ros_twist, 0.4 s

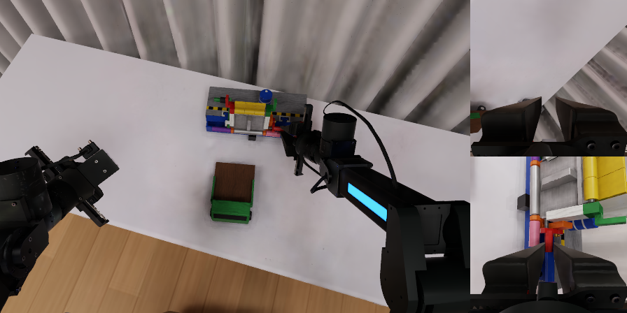R 524 -40 81, 57 58 -59, 68 7 73, 10. L 300 318 199, 71 7 -70, 48 68 56, 16. Camera 149 6 763, 38 7 -92, 20 -98 0

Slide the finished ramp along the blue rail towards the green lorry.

right_twist: {linear: {x: -0.003, y: 0.025, z: 0.000}, angular: {x: 0.00, y: 0.00, z: 0.00}}
right_gripper: {position: 0.000}
left_twist: {linear: {x: 0.000, y: 0.000, z: 0.000}, angular: {x: 0.00, y: 0.00, z: 0.00}}
left_gripper: {position: 0.017}
